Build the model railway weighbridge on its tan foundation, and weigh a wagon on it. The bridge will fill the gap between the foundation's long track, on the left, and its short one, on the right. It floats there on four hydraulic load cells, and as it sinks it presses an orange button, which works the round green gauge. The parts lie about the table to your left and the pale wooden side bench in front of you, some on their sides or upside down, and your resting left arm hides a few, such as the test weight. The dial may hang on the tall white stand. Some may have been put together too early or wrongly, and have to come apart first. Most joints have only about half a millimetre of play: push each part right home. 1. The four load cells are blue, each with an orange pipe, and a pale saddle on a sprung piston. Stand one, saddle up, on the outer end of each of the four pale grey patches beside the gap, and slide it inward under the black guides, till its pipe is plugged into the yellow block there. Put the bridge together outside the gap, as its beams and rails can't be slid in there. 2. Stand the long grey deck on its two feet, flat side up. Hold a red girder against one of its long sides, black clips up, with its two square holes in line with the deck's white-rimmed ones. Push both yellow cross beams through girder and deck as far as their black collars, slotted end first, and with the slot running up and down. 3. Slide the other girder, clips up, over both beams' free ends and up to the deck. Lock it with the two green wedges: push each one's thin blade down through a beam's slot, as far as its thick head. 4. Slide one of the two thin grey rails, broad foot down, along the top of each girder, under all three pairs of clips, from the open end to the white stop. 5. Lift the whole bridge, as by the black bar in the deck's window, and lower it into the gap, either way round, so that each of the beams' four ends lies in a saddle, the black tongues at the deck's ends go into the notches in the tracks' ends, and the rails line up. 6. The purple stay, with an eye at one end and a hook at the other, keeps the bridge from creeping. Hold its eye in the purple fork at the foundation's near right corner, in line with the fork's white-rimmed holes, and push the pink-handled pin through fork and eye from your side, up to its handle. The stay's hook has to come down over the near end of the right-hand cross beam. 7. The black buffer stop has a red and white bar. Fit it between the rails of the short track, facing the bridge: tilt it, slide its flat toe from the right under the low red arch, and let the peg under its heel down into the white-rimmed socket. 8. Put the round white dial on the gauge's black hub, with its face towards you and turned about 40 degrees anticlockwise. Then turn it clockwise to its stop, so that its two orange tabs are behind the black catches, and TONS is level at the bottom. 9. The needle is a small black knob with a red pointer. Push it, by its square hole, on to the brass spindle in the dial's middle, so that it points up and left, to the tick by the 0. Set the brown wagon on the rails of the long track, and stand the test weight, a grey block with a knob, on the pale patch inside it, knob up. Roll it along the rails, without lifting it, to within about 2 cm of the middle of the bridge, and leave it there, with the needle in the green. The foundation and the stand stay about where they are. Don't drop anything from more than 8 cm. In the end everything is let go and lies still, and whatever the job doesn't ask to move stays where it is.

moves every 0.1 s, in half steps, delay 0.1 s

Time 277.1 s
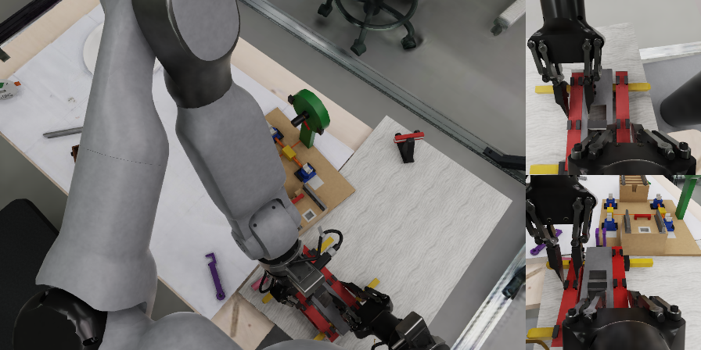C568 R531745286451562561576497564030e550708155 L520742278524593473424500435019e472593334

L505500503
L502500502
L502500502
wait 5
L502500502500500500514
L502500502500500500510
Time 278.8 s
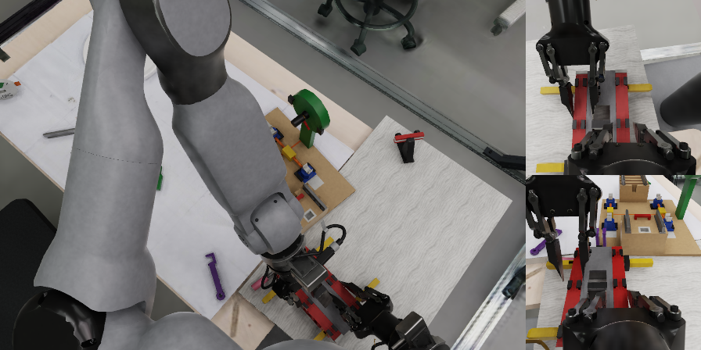C568 R531745286451562561576497564030e550708155 L520738279524593472424500435028e469590333

L458410471502498500505
L471444472
L490482491
hold
hold
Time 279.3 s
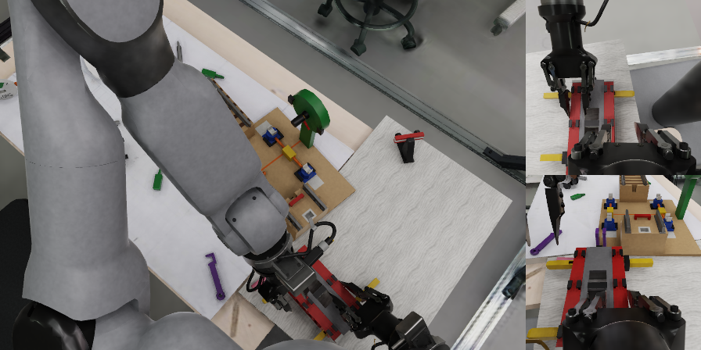C568 R531745286451562561576497564030e550708155 L515725275524593473424500435032e456578327

hold
L502500502498498498500e494504503
L514498500495494493500e482514513
L533496503491488485500e468528524
L547492504488480478500e453544534
L557488513485472474500e436558539
L559486524483464470500e422572540
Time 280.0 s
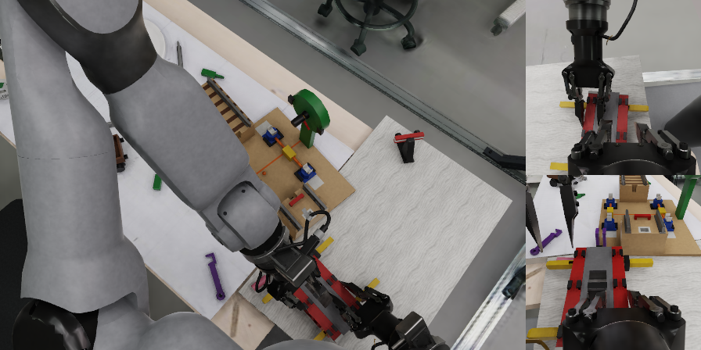C568 R531745286451562561576497564030e550708155 L523722276539587470433505426032e448585332

L560484543480456467500e408582534
L549484561480448467500e397590524
L533488584482440467500e384598512
L510494604480434469500e377600495
L480506621481428473500e372598475
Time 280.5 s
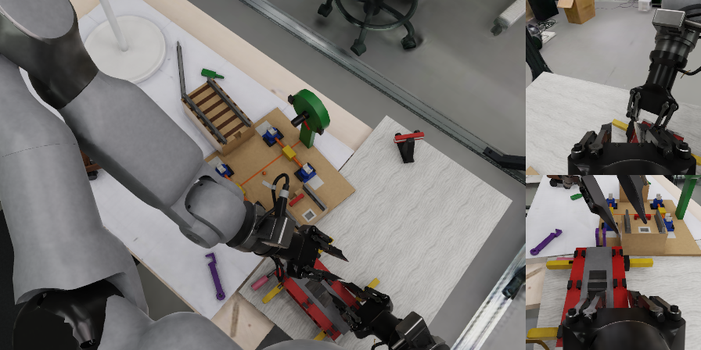C568 R531745286451562561576497564030e550708155 L536717293575564485475507403032e422606337

L446518635486422478500e371594455
L409532635485418484500e371586435
L374542627486416488500e378572417
L341552612489418494500e388558403
L315560590490420500500e396544392
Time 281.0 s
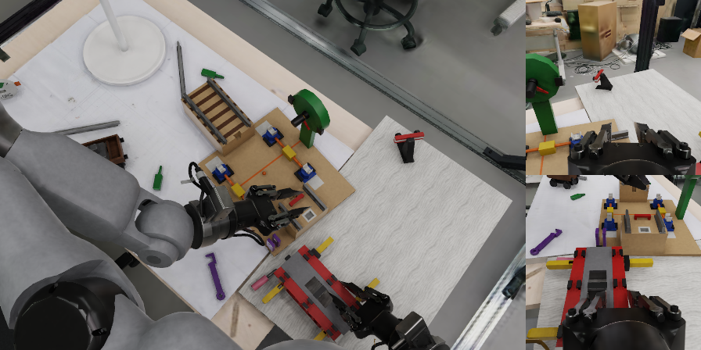C568 R531745286451562561576497564030e550708155 L514721329578550538547495412032e390627322

L297556571492420503500e414526391
L294552541493426505500e428514388
L296548515493434507500e440504388
L309540496496440511500e454496398
L329530485496448511500e466492410
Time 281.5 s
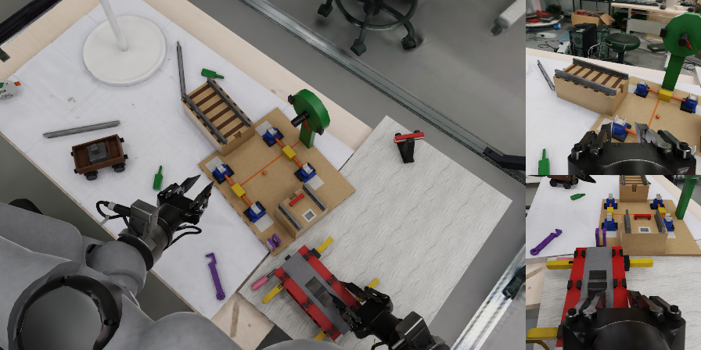C568 R531745286451562561576497564030e550708155 L462733342536555576592494461032e370633294

L364520475497460509500e475488427
L397512477499472508500e485488446
L442508483497484505500e493492469
L476504492498492502500e498496488
L496498499
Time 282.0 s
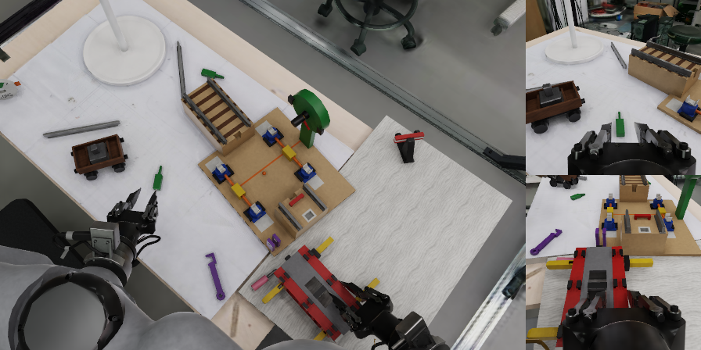C568 R531745286451562561576497564030e550708155 L435737338510558581599499488032e365631279

L502500500
hold
hold
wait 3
L500530500
L500558502
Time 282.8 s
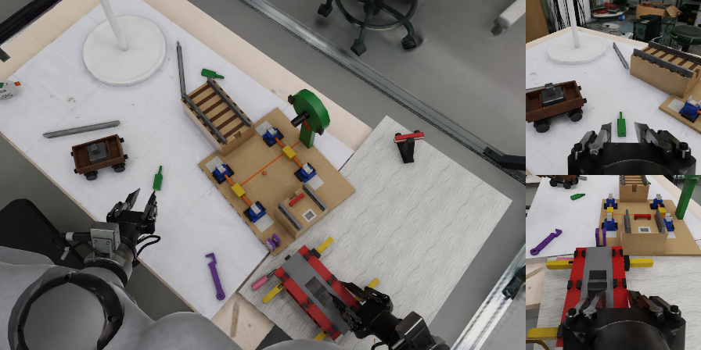C568 R531745286451562561576497564030e550708155 L435738338510558581599499489032e364633279

L500558502e494564452
L503544516e492554442
L498536525
L500526526
L501522520
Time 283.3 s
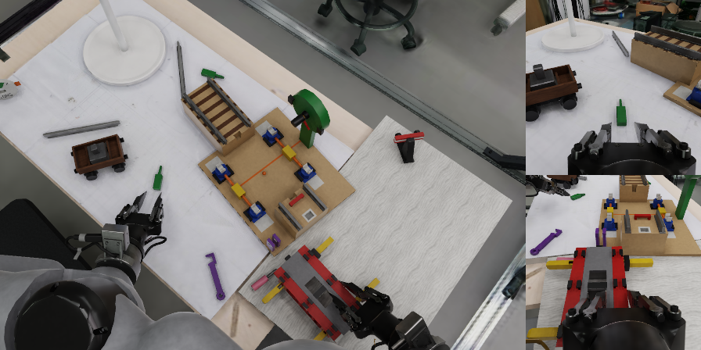C568 R531745286451562561576497564030e550708155 L435749341510557581599499488032e364645273

L501516518e500524478
L501512516e500522474
L496508513
L500506512
L500506510
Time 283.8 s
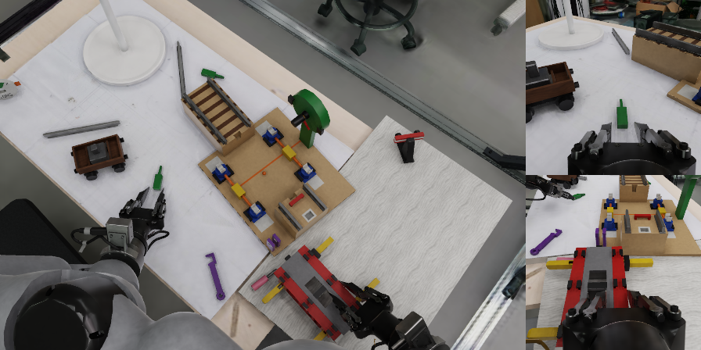C568 R531745286451562561576497564030e550708155 L435753345510557581599499488032e365649271

L502508510
L502510510
L502508510e502512489
L499506504e500508488
L496502503
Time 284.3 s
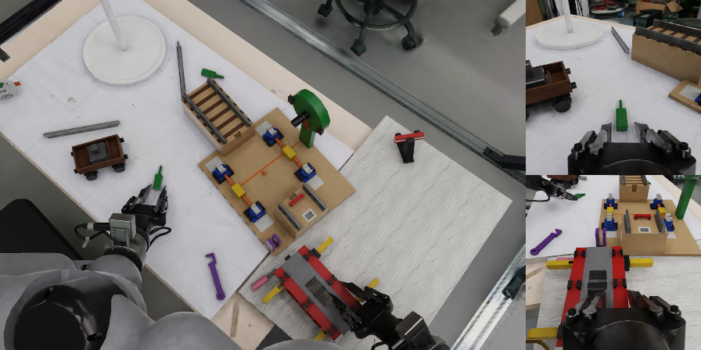C568 R531745286451562561576497564030e550708155 L436754347510558581599499488032e365651270

hold
L498500502500498500469
L498500502500498500469
L500500500500500500480
L500500500500500500486
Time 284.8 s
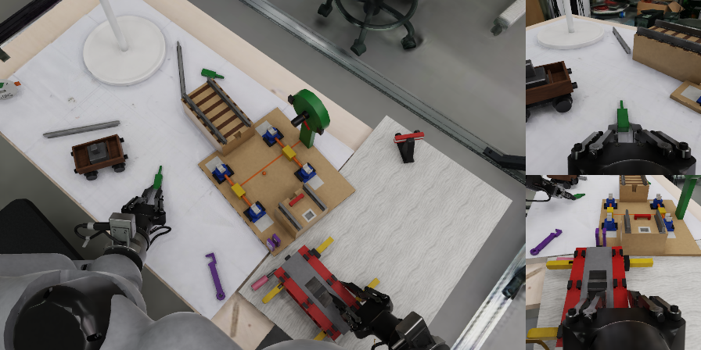C568 R531745286451562561576497564030e550708155 L436755347510557581599499489015e365651270

L500500500500500500486
L500500500500500500486
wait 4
L500480500
L500460500
L504450499
L504450499
L502470500
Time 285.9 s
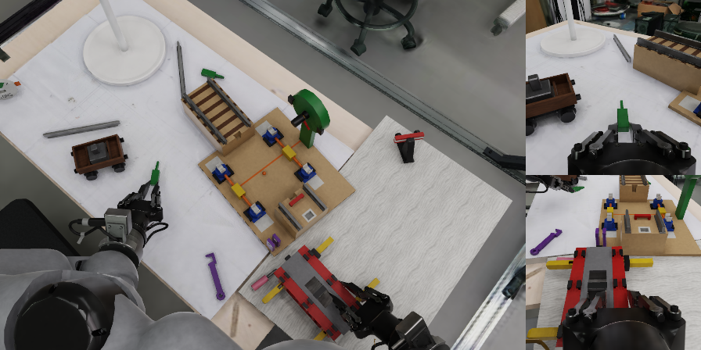C568 R531745286451562561576497564030e550708155 L435747347509557581599499489015e364646271

L502490498
hold
hold
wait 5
L504498501e500500502
L511494506502504502490e501500506
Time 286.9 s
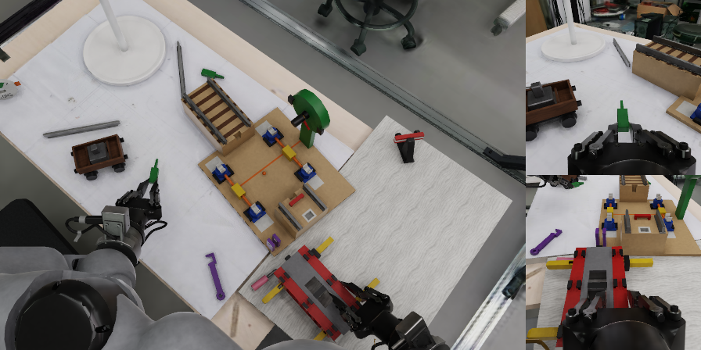C568 R531745286451562561576497564030e550708155 L436745347510558581599499489015e364643271

L522488512506510501490e502498510
L531482517509516503490e503498516
L540478520511520504490e504498522
L549472524515524508490e505498528
L559468526517528507490e505500532
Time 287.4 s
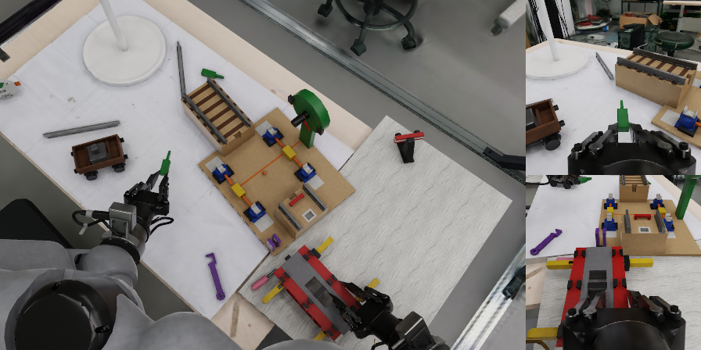C568 R531745286451562561576497564030e550708155 L444740351519551584597503476015e364643275

L569464523518532509490e508498535
L579458521522536510490e509496539
L586452518526540510490e512496545
L591454509527542514490e514494546
L594454502529544515490e517492550
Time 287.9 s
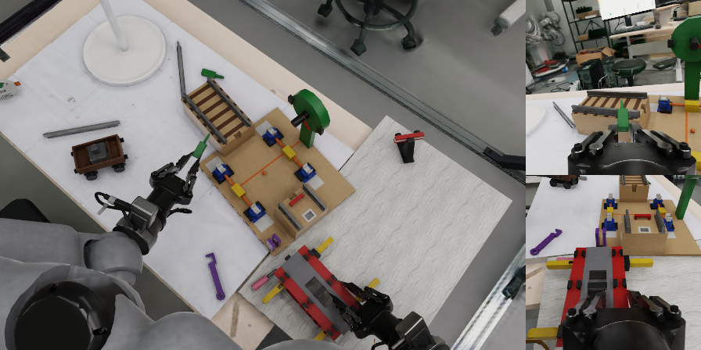C568 R531745286451562561576497564030e550708155 L465728356543537583583520448015e367642285

L600450493531546515490e519490552
L601452483535548516490e521488553
L601452473537550516490e524486555
L597458463540550518490e526482556
L596460453542552519490e530480556
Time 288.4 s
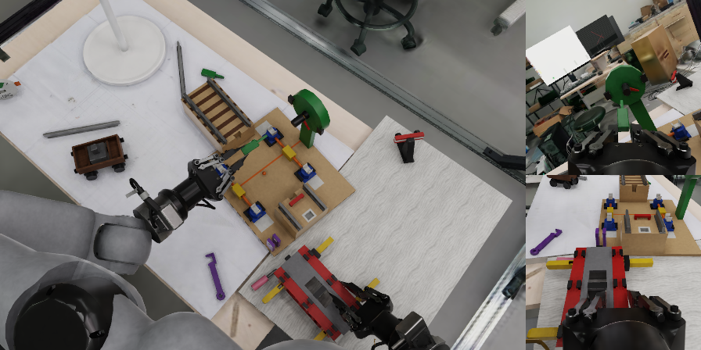C568 R531745286451562561576497564030e550708155 L493714351573521565550550429015e372638299

L590468444544554521490e532478555
L581472440548552518490e536476557
L570480435550552518490e540474556
L561488429552552520490e539470552
L551496428554552519490e543466549
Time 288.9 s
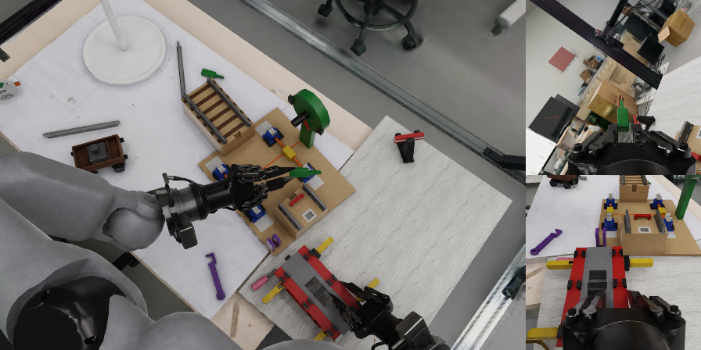C568 R531745286451562561576497564030e550708155 L515706332594514530504584446015e381632313

L543500430556552517490e547464549
L531508434557550515490e549462547
L522514437559550514490e550462542
L512522441559550512490e551458538
L504522451559550510490e552458534
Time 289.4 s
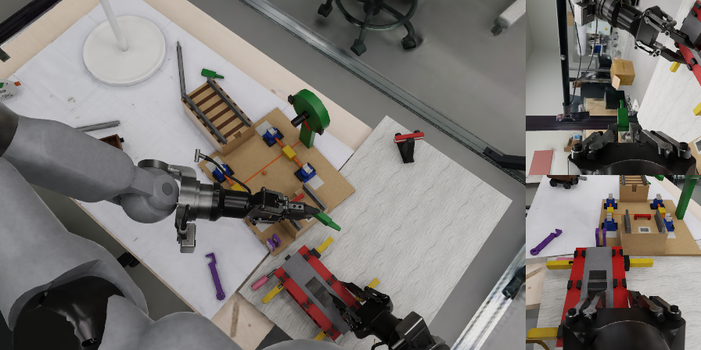C568 R531745286451562561576497564030e550708155 L525707311597523492477597501015e393622325

L497528460558548508490e552456530
L493528469560548506490e553454527
L488530476558548504490e555454523
L483528485555546503490e554452519
L481528493555546503490e553452513
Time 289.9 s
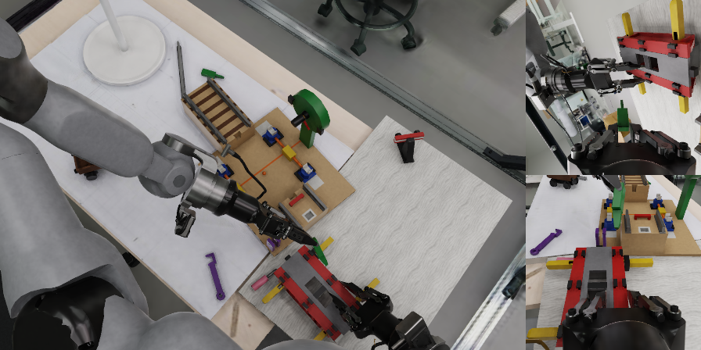C568 R531745286451562561576497564030e550708155 L522715299585540465487579560015e407611332

L479526497553546501490e552454509
L479522506548546498490e552456507
L475522510546544498490e549458504
L476520516544542499490e549458500
L479516518540542497490e546460498
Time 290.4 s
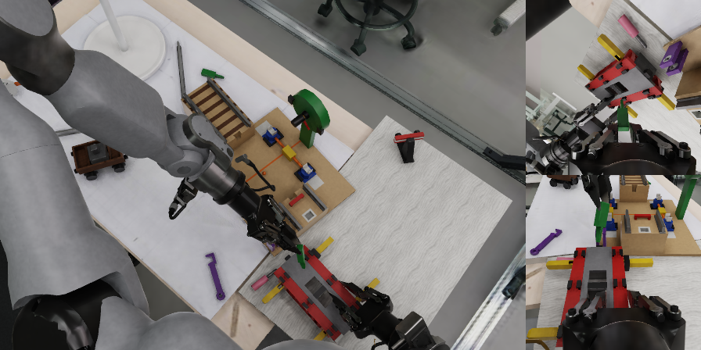C568 R531745286451562561576497564030e550708155 L515723297567559455521544588015e421600335

L479514522538542498490e544462497
L480512524534540498490e541464493
L480508524530536497490e539466491
L482506525528534497490e535468490
L482506523526532500490e533470490
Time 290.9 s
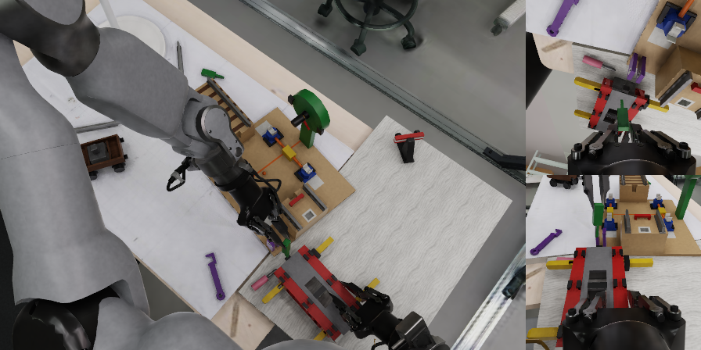C568 R531745286451562561576497564030e550708155 L507727301551572453554515582015e432591334

L486502523522528498490e529474489
L487502520518526499490e525478490
L489502520516522499490e523480492
L493498517514518498490e519482491
L492498515512514498490e513486492
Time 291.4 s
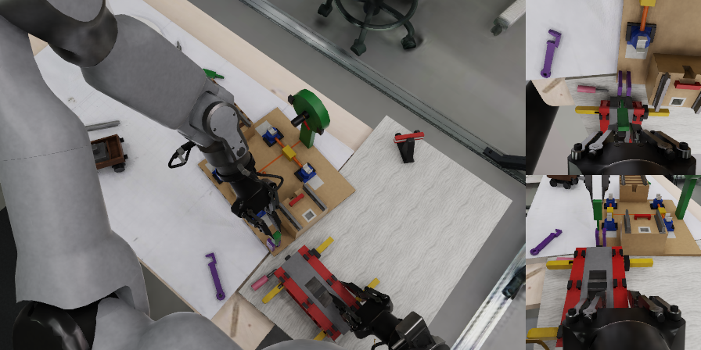C568 R531745286451562561576497564030e550708155 L503728306540580455573502568015e439585332

L494500513508510501490e509490494
L499498506504506499490e506496497
L503498506e502498500
L505498505
L503498504
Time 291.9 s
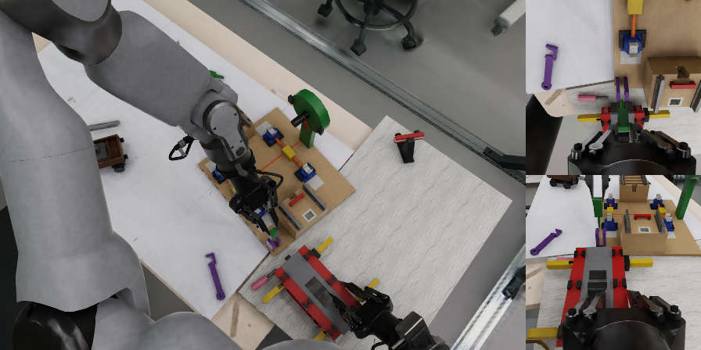C568 R531745286451562561576497564030e550708155 L501729308537582456578499563015e440583331

hold
L502498502
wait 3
L500504500
L502506498498500498490
L501508496496500499490e476522512
L502508498496498499490e467526512
L504508499
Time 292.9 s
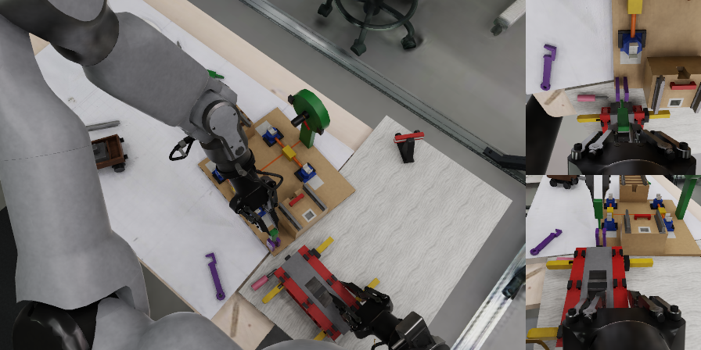C568 R531745286451562561576497564030e550708155 L502729308538581455578499563015e439585332

L502510500
L500512500
L500512500e483518509
L500506500e481516505
hold
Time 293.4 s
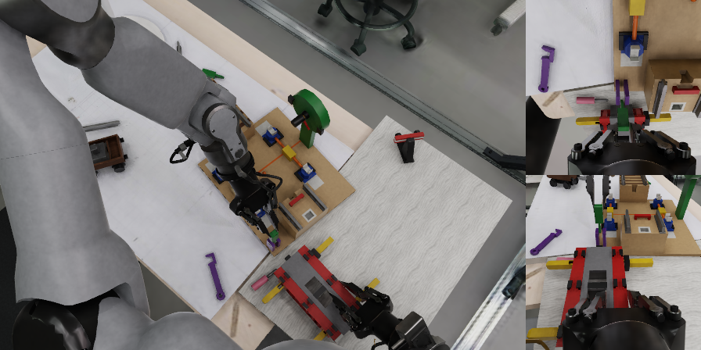C568 R531745286451562561576497564030e550708155 L502732307538581455577499563015e436589334

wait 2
L500502502
L500504502498500498490
L500510500
L500514500
L502512500e489518508
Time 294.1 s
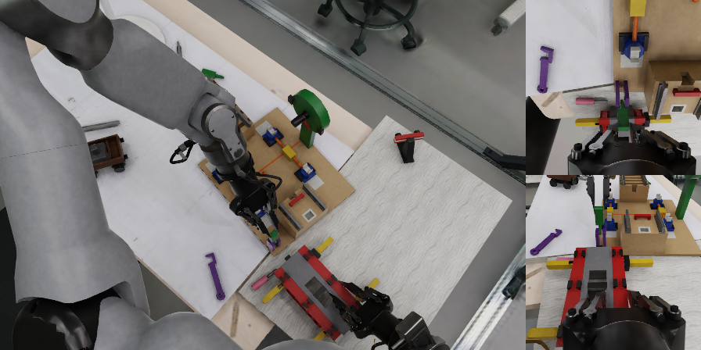C568 R531745286451562561576497564030e550708155 L502733308539580454577499563015e434591335

L502512500e485518507
L502508500
L502508500
L500512502
L500510502
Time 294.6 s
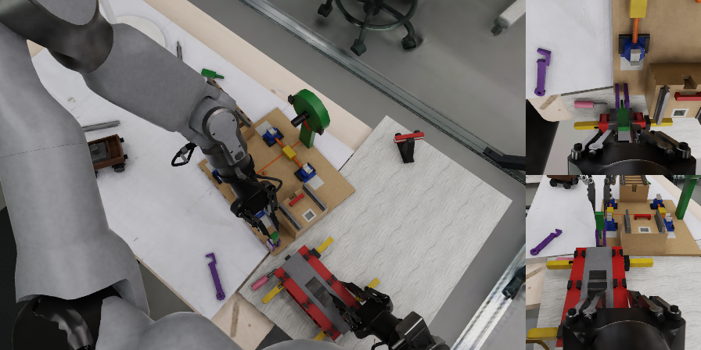C568 R531745286451562561576497564030e550708155 L502736307539580454577499563015e433594336

L500504500
Le492504501
hold
hold
hold
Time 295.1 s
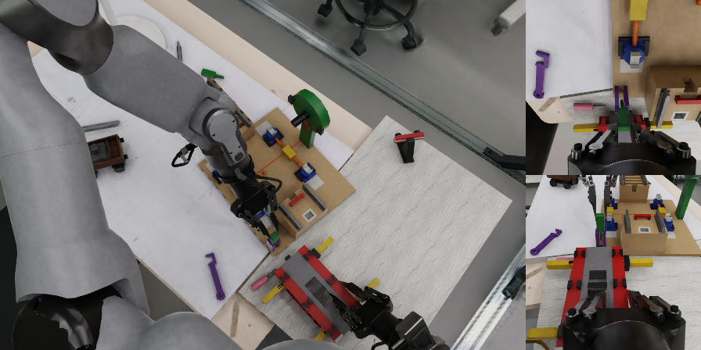C568 R531745286451562561576497564030e550708155 L502737308539580454577499564015e433595336

hold
L500500500500500500514
L500500500500500500514
L500500500500500500511
hold
hold
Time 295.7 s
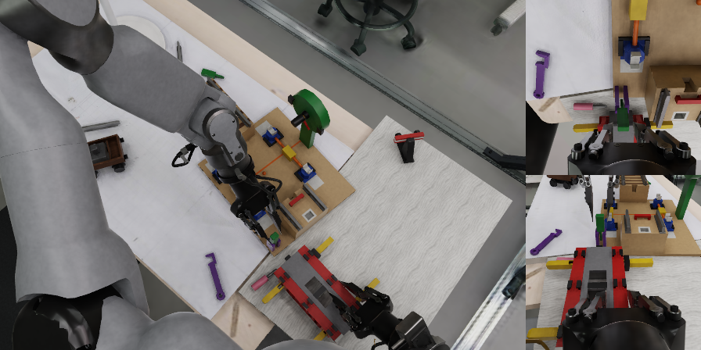C568 R531745286451562561576497564030e550708155 L502737308539580454577499564027e433595336

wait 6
L500498500512500508500
L500494500523500518500
L503486495526502520500
L503488493526502520500
L503490493526502520500
